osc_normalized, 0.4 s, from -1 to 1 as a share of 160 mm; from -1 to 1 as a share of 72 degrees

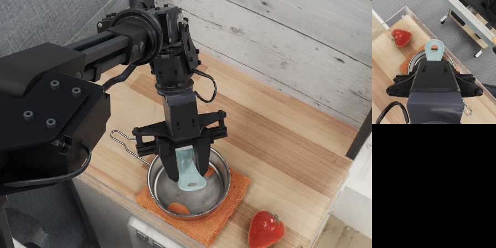R 240 4 76, -37 -39 -84, -75 66 2, 22. Camera 21 -144 596, 43 29 -85, 56 -83 0

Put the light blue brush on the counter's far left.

[0.152, 0.260, -0.036, 0.106, -0.054, 0.096, 1.00]
